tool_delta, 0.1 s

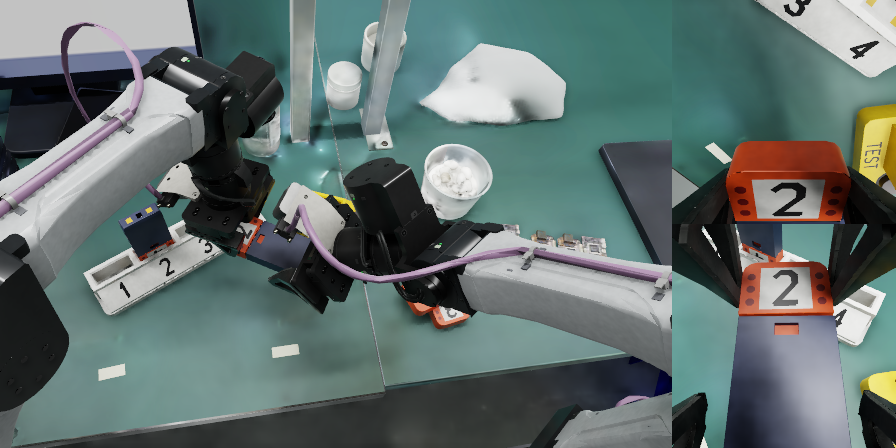R -10 583 300, -72 64 27, 36 1 93, 78. L -77 579 329, 11 99 -4, 36 -1 93, 53. Camera 707, 7 86 51, 100 -8 0

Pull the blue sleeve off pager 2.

R498498500500499500501 L500500500500500500459
